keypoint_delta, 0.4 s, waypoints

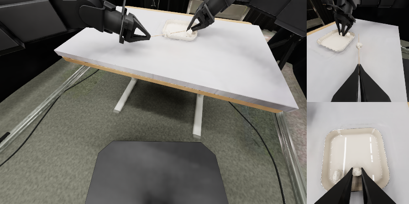R 165 209 505, -57 80 19, 32 1 95, 20. L -21 180 377, 88 44 15, 17 -1 -99, 1. Base. Camera 226, 1 86 51, 100 -1 0

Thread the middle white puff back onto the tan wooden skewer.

R500500500502500505498500493 L504499498498501503500501494 B500500500
